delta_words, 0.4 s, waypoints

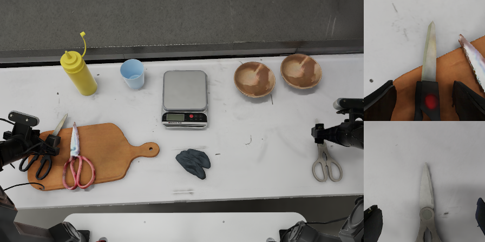R 414 777 294, 0 90 43, 100 0 0, 98. L -411 820 296, 17 82 54, 95 2 -32, 59. Camera 863, -1 92 39, 100 1 0

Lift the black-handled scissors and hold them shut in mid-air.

R right 0 tipaway 0 open 1 L right 4 down 11 near 5 tipnear 1 tipright 1 open 1
